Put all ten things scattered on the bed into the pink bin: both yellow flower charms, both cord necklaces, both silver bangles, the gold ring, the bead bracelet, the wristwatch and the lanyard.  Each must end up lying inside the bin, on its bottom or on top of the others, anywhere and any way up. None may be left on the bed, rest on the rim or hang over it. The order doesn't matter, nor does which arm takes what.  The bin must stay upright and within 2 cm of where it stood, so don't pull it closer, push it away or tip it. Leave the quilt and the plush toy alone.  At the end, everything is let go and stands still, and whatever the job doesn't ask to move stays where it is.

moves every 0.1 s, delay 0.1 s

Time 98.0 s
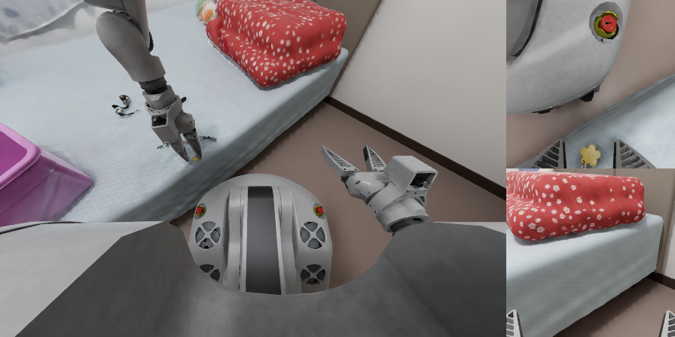C562 R571592316500534594600500500119e548527160 L443617321505598481402500478040e469470299 E500562

L499506500500500501492
L499506500500500501492
L499504500
L499503500
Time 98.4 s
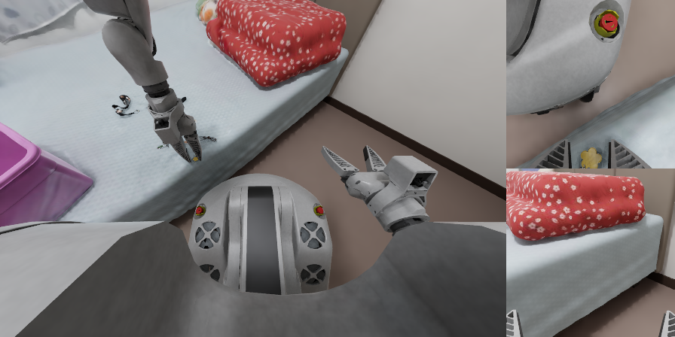C562 R571592316500534594600500500119e548527160 L444619321504598480402500478032e469471300 E500562

L499503500
L499503500501499500494
L499502500501499500494
L500501501500500500482
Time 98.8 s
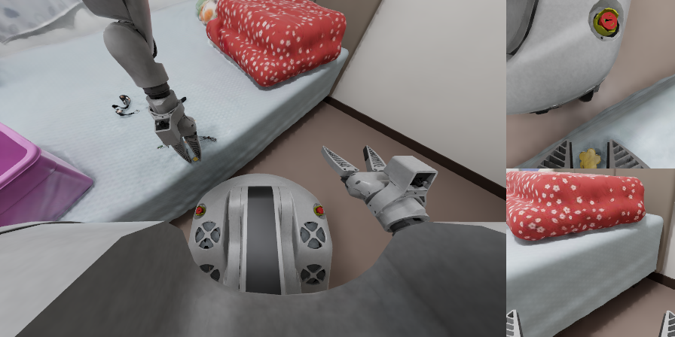C562 R571592316500534594600500500119e548527160 L443620321504598481402500478027e469472301 E500562

L501500499500500500486
L500500499500500500495
hold
hold
